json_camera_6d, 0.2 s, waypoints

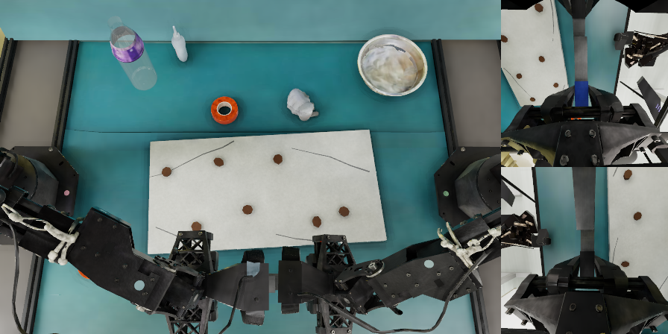R 101 205 678, -36 26 89, 1 -96 29, 25. L -67 189 615, 20 29 94, -1 95 -30, 27. Camera 792, -1 -29 -96
{"right": {"position": [0.101, 0.205, 0.678], "rotation": [-0.932, -0.113, -0.344, 0.010, -0.958, 0.287], "gripper": 0.025}, "left": {"position": [-0.067, 0.189, 0.615], "rotation": [0.980, -0.054, -0.192, -0.005, 0.955, -0.297], "gripper": 0.027}}

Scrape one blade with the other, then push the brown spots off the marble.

{"right": {"position": [0.101, 0.205, 0.677], "rotation": [-0.930, -0.117, -0.348, 0.013, -0.957, 0.289], "gripper": 0.000}, "left": {"position": [-0.067, 0.188, 0.612], "rotation": [0.978, -0.058, -0.201, -0.006, 0.953, -0.302], "gripper": 0.000}}
